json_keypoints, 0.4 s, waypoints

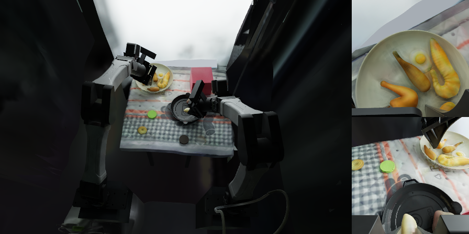R 387 -86 48, 29 76 -59, 94 -33 3, 22. L 562 144 26, 50 -33 -80, -53 -85 3, 57. Camera -102 -26 849, 49 1 -87, 5 -100 2
{"right": {"points": [352.0, -177.3, 118.6, 366.9, -79.5, 47.5, 406.3, -93.3, 49.0]}, "left": {"points": [502.3, 184.1, 122.2, 542.2, 111.3, 27.4, 582.5, 176.6, 25.3]}}

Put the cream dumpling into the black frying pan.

{"right": {"points": [363.0, -163.1, 101.1, 389.0, -68.1, 31.8, 407.7, -75.2, 32.0]}, "left": {"points": [411.5, 189.1, 180.7, 459.2, 114.6, 91.0, 499.0, 180.5, 90.4]}}
